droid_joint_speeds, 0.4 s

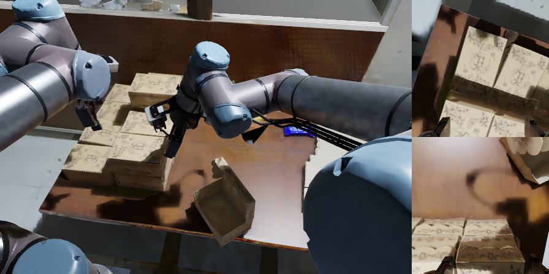R joints 121 -80 109 -129 -71 -58, 375 171 168, -1 37 -93, -100 -2 0, 88. L joints 79 -111 121 -107 -91 61, 381 362 243, 11 -5 -99, 94 33 9, 88. Camera -117 -10 764, 66 11 -74, 15 -99 -1

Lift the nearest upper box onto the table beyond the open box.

[0.00, 0.00, 0.00, 0.00, 0.00, 0.00, 0.00, 0.03, 0.10, 0.04, 0.00, -0.05, 0.40, 0.00]
